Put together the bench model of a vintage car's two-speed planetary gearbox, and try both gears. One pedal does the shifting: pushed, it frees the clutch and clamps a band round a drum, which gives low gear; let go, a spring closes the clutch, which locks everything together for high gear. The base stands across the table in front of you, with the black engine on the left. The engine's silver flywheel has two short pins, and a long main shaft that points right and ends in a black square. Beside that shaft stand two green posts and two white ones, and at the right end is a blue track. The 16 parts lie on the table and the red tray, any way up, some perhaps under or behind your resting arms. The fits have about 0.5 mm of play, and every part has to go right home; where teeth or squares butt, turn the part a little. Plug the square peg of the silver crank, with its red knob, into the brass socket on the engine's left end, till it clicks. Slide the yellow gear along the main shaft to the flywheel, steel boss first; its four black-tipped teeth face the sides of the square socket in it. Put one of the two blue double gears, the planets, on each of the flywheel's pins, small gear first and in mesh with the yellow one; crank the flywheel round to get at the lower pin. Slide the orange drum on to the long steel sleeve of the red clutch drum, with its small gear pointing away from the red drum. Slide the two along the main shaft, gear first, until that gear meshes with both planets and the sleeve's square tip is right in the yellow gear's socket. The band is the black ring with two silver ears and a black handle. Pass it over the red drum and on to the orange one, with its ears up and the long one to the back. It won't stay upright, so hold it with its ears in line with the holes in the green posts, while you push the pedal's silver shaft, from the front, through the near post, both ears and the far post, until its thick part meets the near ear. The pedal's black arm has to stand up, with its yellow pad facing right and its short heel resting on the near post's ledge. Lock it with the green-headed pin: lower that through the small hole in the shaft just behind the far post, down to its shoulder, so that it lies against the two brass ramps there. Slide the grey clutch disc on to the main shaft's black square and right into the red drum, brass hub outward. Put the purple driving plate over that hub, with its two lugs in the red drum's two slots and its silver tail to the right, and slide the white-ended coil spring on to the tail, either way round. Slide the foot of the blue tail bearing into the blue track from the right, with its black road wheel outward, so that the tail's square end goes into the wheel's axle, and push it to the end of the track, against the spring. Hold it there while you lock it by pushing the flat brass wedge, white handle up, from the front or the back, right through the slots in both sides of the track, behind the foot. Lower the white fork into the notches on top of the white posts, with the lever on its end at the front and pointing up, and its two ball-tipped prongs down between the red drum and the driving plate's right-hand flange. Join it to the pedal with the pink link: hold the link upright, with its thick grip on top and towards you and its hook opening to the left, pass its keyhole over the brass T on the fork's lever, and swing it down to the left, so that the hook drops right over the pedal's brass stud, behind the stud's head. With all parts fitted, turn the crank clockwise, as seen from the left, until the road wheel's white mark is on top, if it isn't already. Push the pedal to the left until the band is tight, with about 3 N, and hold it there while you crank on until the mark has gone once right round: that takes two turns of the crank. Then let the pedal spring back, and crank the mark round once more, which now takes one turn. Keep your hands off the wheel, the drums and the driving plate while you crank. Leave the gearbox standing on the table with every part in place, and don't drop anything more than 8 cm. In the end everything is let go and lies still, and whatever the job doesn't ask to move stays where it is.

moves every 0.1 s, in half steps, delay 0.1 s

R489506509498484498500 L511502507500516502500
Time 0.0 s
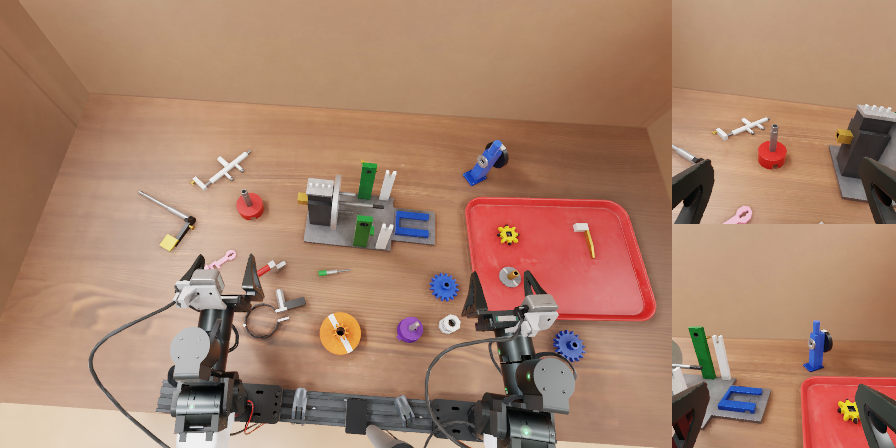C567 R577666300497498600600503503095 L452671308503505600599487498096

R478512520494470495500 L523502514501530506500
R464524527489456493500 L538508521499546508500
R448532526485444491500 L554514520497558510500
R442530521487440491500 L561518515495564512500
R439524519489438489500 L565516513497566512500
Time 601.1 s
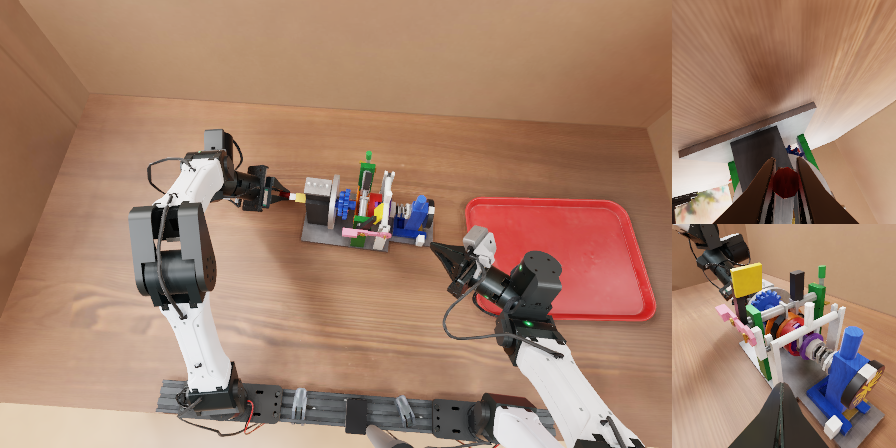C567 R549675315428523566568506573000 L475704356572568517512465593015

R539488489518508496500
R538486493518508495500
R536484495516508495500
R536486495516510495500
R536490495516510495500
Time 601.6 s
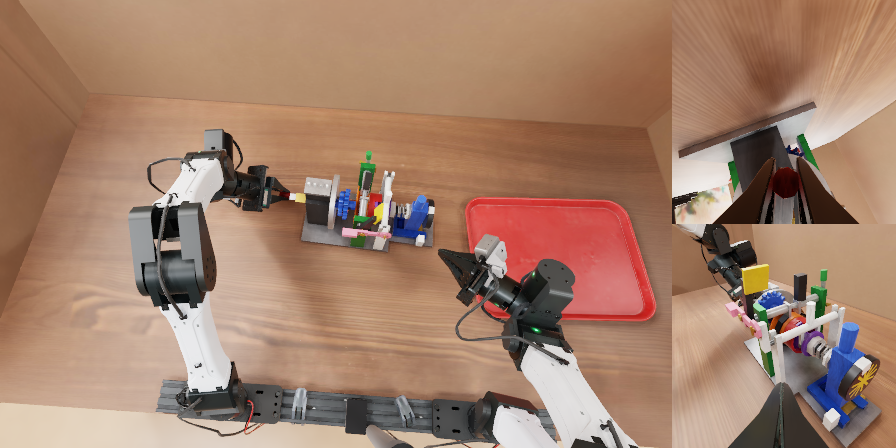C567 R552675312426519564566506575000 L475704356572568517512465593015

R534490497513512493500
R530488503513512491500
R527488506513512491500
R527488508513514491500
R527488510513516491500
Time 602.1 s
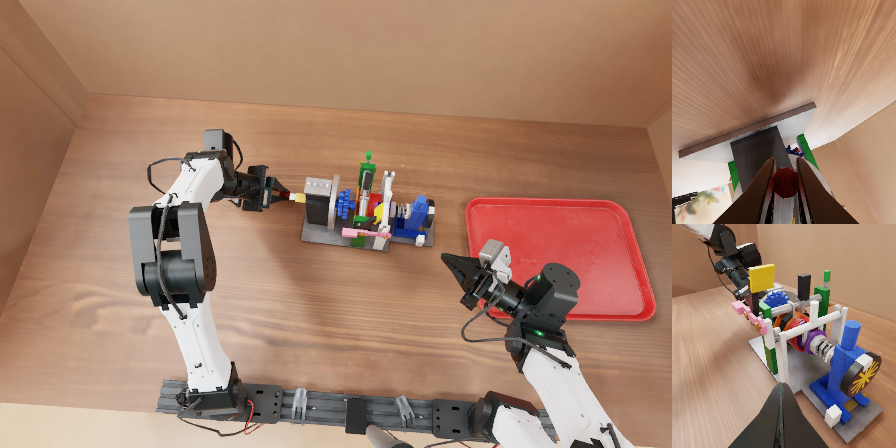C567 R553675310424517563564506576000 L475704356572568517512465593015

R527488512511516491500
R523492510509514493500
R519498510506512496500
R513502507502508496500
R506502503
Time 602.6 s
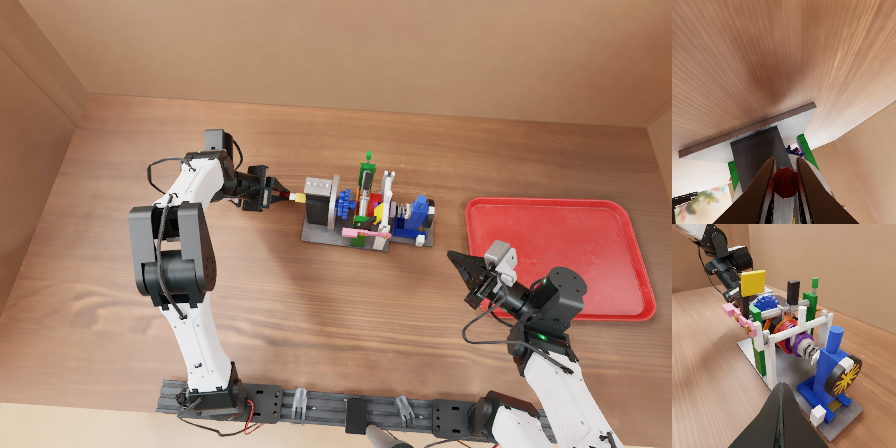C567 R556673311428516567568500573000 L475704356572568517512465593015

hold
hold
hold
hold
hold
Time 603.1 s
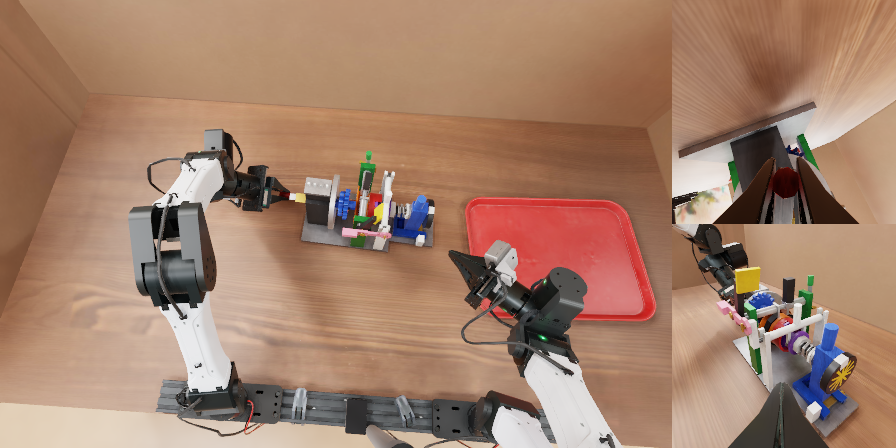C567 R557673311429517569570499572000 L475704356572568517512465593015

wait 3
L508476519508500497500
R500496502 L511456537514500495500
R500496502 L512446543514500495500
R500496502 L512436545514502495500
R498496502 L511412539516502495500
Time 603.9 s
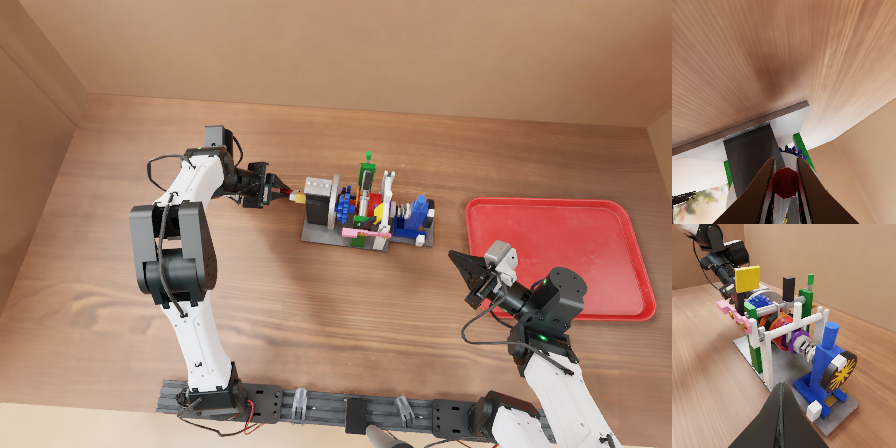C567 R557674311429517569570500572000 L475702359572568517512464593015

L509394535520500494500
L507406513514500495500
L506418496508500495500
L503418484506500496500
L501418470506500496500
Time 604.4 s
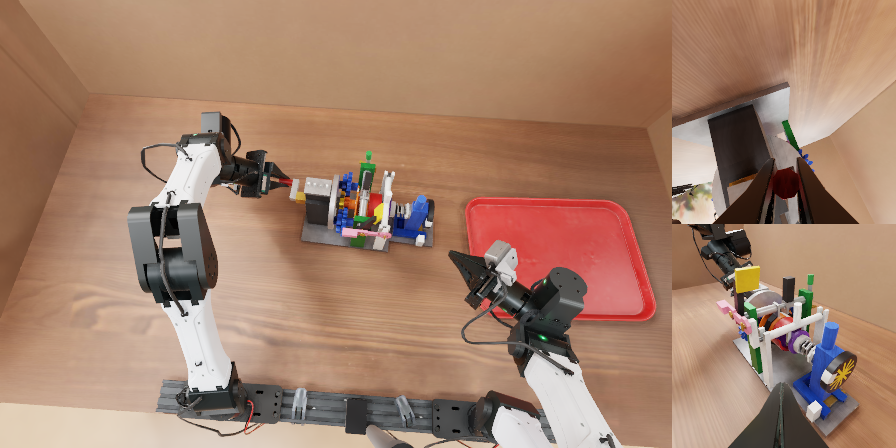C567 R557674311429517569570500572000 L476696361572567517512465593015

L499422460508500497500
L496434454508500497500
L496454452506500499500
L494468448
L493482446
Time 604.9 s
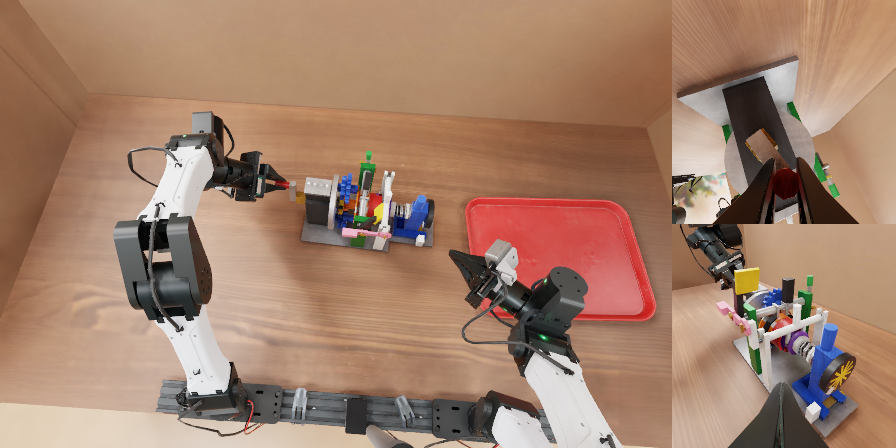C567 R557673312429517569570499572000 L475688354572567517511465593015

L494494448504500502500
L494510456
L497524460502502502500
L499542468
L502556474498502502500
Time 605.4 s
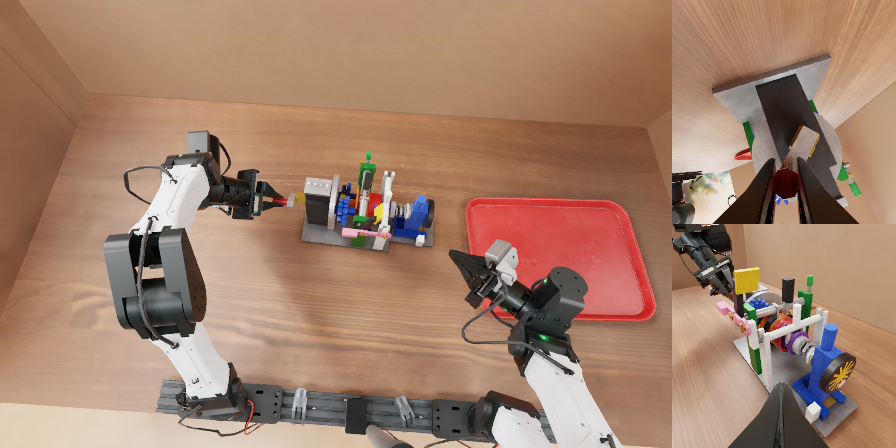C567 R557673312429517569570499572000 L474692345573567516510466594015

L502542502506502503500
L504526528512502505500
L508528542512502503500
L509530553514502503500
L511518561514502503500
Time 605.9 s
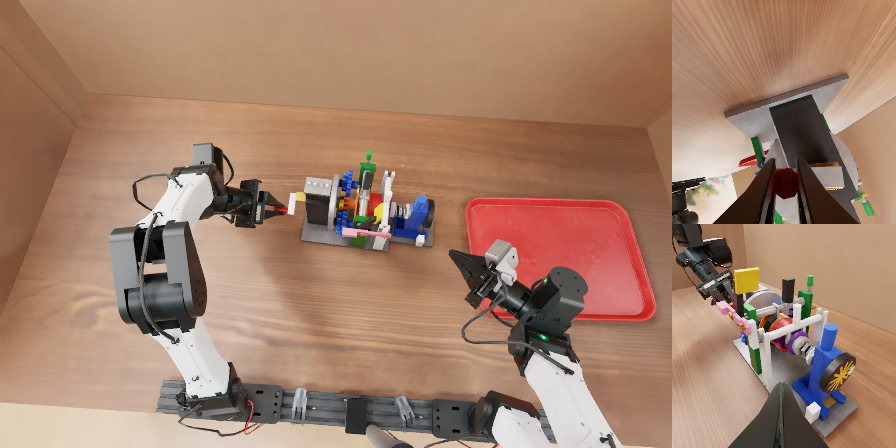C567 R557673312429517569570499572000 L474700345573567516510466594015

L513498561512502501500
L514482565512502501500
L516472569514502501500
L515462565514500499500
L515454557514500499500
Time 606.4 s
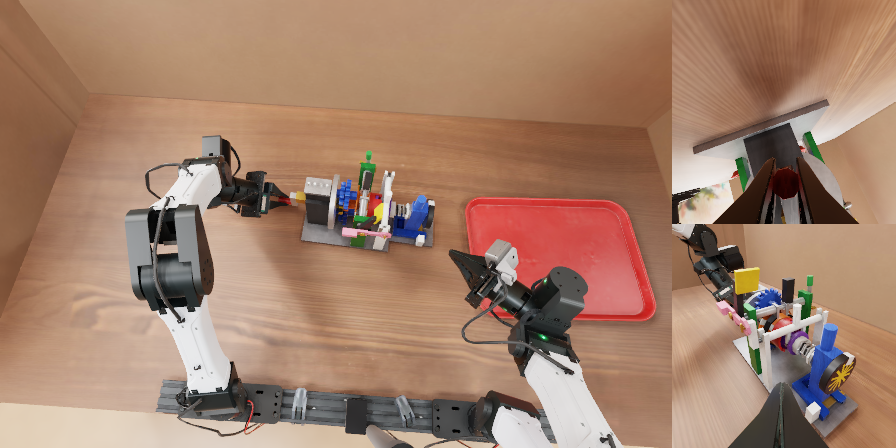C567 R557673312429517569570499572000 L475705354573567517511465593015

L512456543512500499500
L511458533510502497500
L510466525508502497500
L510472519508502497500
L507484509506500499500
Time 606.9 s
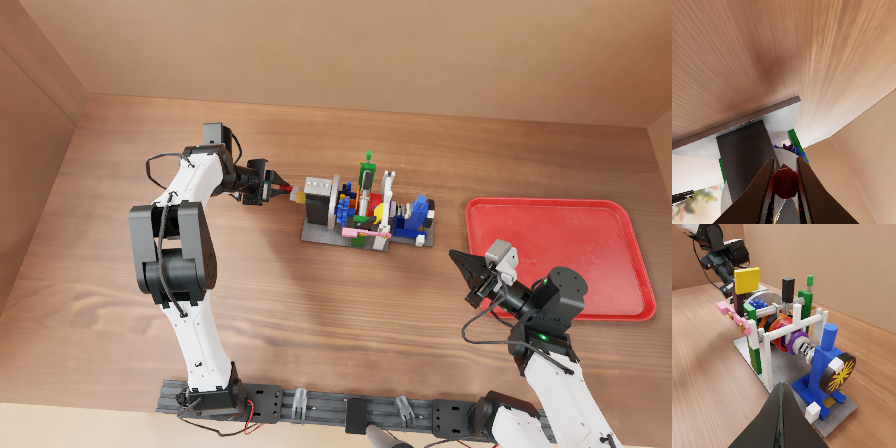C567 R557673312429517569570499572000 L475701359573566518511463592015

L506490503504500500500
L504496500502500500500
L504500496500500502500
L503504492
L501510490496500502500
L501512486
L501510488
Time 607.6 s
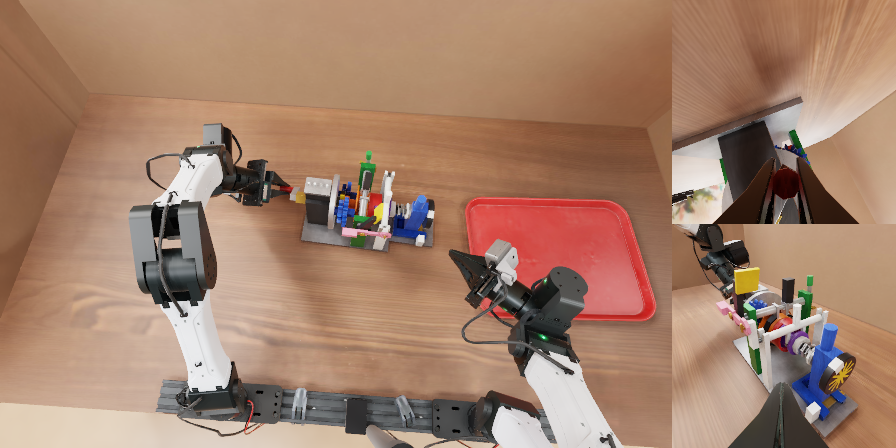C567 R557673312429517569570499572000 L475702359573566518511463592015

L501510488
L501506490
L501506492
L501506492
L501506492
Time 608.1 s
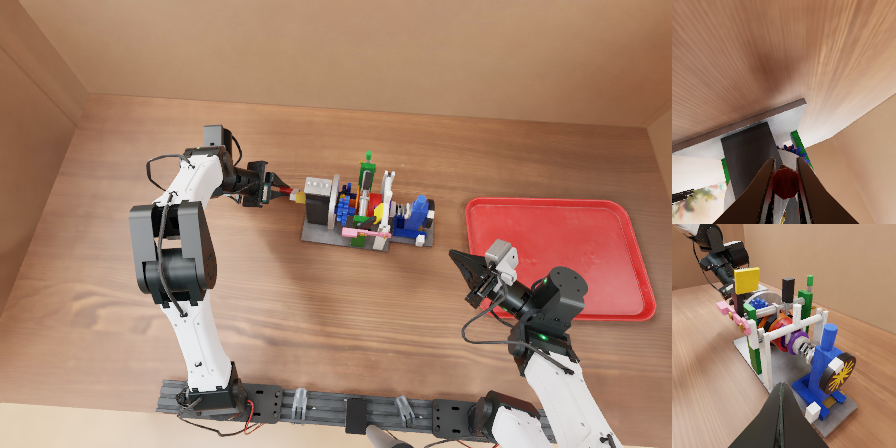C567 R557673312429517569570499572000 L475702358573566517511464593015

L501506492
L501506492
L501506492
R500500500500500500540 L501502494498500502490
R500500500500500500540 L500500496
R502500500500500500523 L500500498500500502525
L500500500500500502525
L496502500500500504516
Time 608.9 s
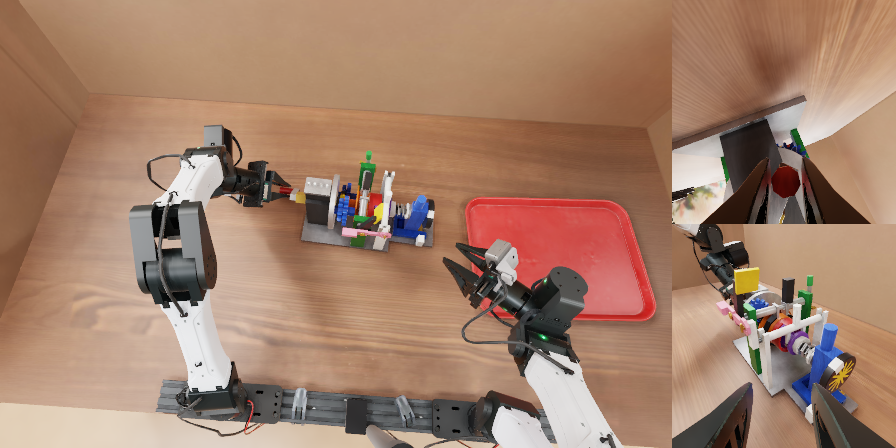C567 R557673312429517569570499572039 L477702358574565516511464593029

L482508504501496508500
L474512506501494512500
L472514506501494514500
L472514504501494514500
L478512504501496512500
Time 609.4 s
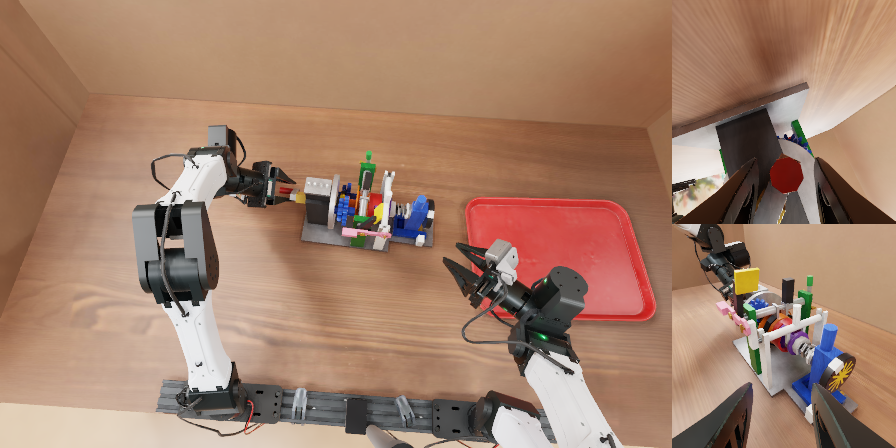C567 R557673312429517569570499572039 L479701357576563515512464593037

L474502502501496508500
L472492502502498506500
L466478499
L466466497
L468460507510502501500
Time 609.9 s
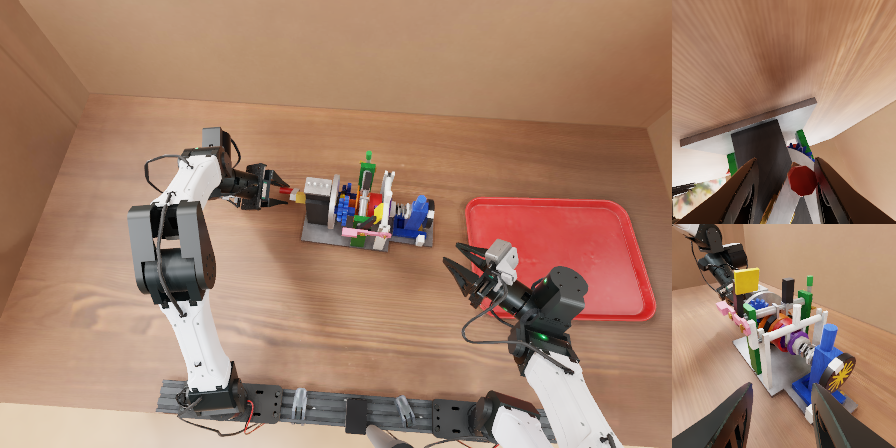C567 R557673312429517569570499572039 L475703356573567514510468594037

L473456510514502501500
L475456510514502501500
L479454510514504503500
L479452510514502503500
L477452510514502503500
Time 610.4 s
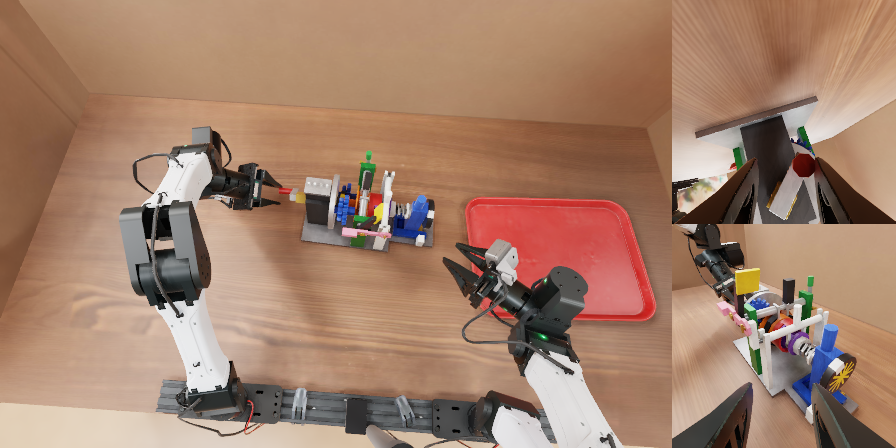C567 R557673312429517569569499572039 L470701355573567513510469595037

L477452510512502501500
L479450510514502503500
L483454515516502503500
L491458515516504503500
L493458515516504503500
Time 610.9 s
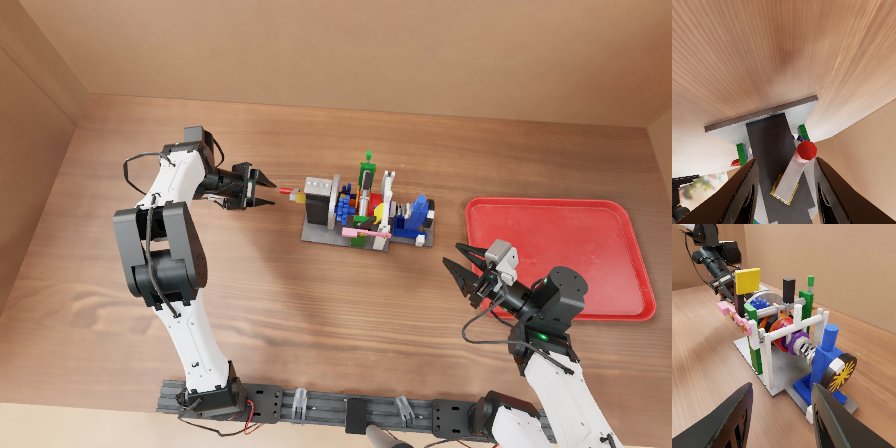C567 R557673312429517568569499572039 L468699354573567513510471595037

L495460514516504503500
L495460514516502503500
L495462514514502503500
L495464512514502501500
L495474508510502501500
